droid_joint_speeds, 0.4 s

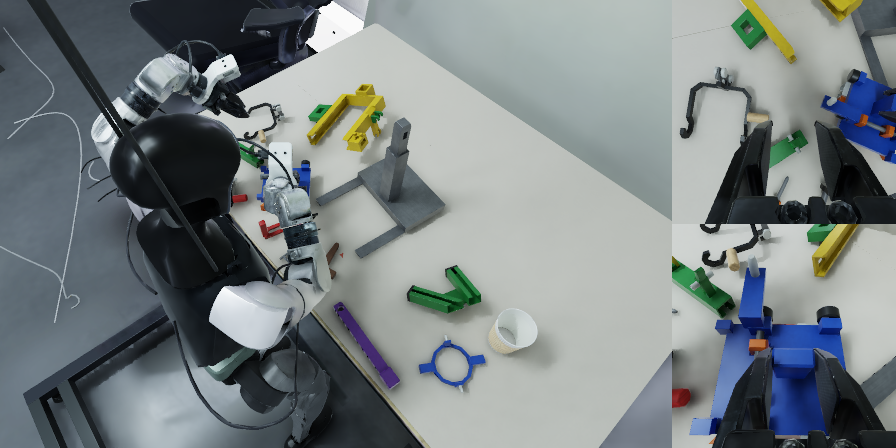R joints -56 8 39 -1 53 64 -39, 265 164 74, 54 60 -59, 75 -66 2, 26. L joints -1 87 37 0 -47 68 -51, 268 318 161, 61 -26 -74, -32 -94 7, 31. Camera -35 -357 824, 34 40 -85, 76 -65 0

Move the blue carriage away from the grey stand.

[0.03, 0.00, 0.04, 0.05, -0.04, -0.06, 0.05, 1.00, 0.00, 0.00, 0.00, 0.00, 0.00, 0.00, 0.00, 0.61]
